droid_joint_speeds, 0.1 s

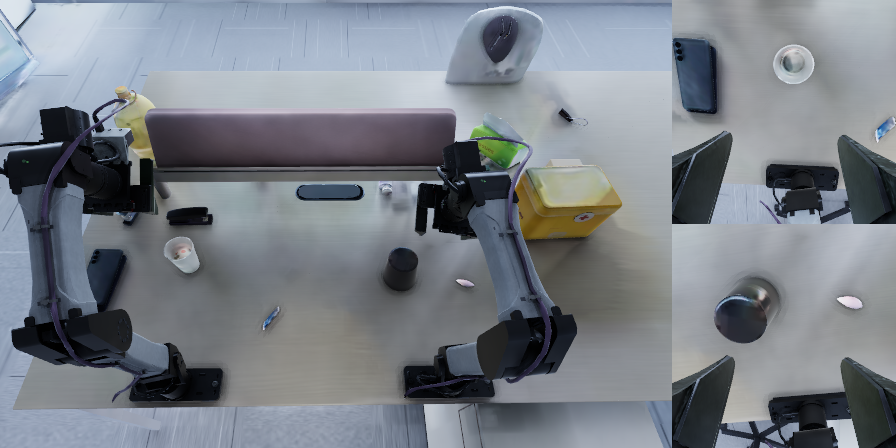R joints 5 78 84 -71 5 12, 273 -290 230, 41 -5 -91, -13 -99 -1, 87. L joints 12 85 111 -86 5 10, 278 358 319, 50 2 -87, 1 -100 -1, 87. Camera -177 -48 954, 55 -1 -84, -1 -100 0

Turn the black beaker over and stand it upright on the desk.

[0.57, 0.13, -0.62, 0.36, 0.16, 0.70, 0.00, 0.00, 0.00, 0.00, 0.00, 0.00, 0.00, 0.00]
